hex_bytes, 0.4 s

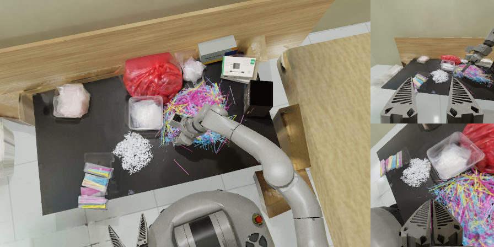R -41 1337 240, -40 91 -11, 37 27 89, 3. L -217 1178 -96, -31 38 87, 94 0 33, 119. Camera 1416, 0 97 23, 100 0 0

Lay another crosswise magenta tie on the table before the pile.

5C4640996A5389DC79FFF800800800800800800022
